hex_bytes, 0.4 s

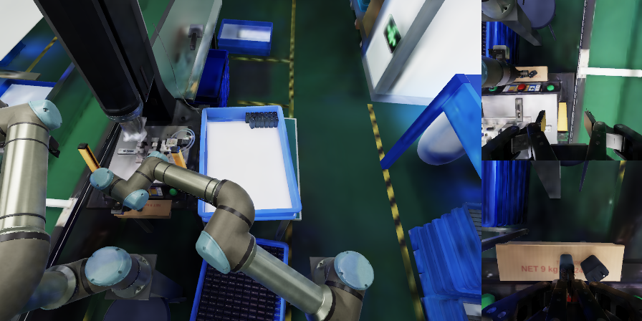R -469 1081 458, 1 99 12, -100 1 1, 4. L -664 733 495, 0 100 8, -100 0 1, 59. Camera 1070, 1 84 54, 100 -1 0

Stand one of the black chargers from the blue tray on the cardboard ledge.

800809813800800800FF9800800800800800800514
